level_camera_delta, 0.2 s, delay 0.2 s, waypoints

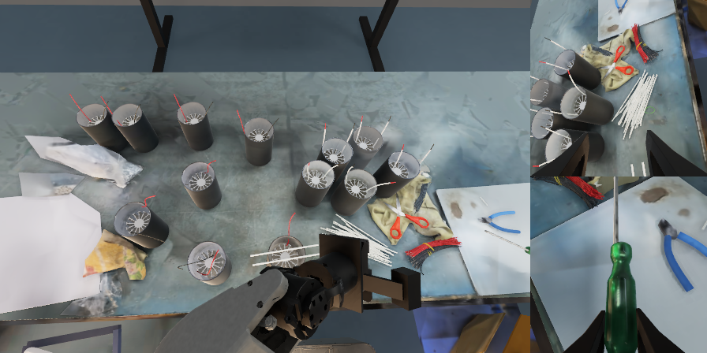R 809 709 98, -66 64 39, 51 0 86, 23. L 183 459 72, 70 63 33, 3 43 -90, 45. Camera 795, 2 90 44, 100 -3 0

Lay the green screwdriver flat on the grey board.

R533497490500505501477 L500500500498500500501
